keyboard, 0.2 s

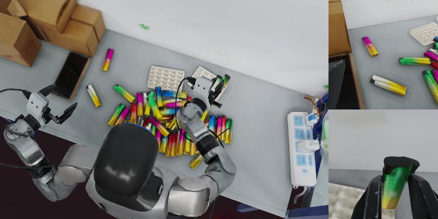R 175 1181 440, 59 22 78, 80 -28 -53, 20. L -290 1091 360, 63 25 74, 77 -4 -64, 82. Camera 1261, 0 96 28, 100 0 0

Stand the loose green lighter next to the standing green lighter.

R> a1 f3 w1 k1 l1 x20
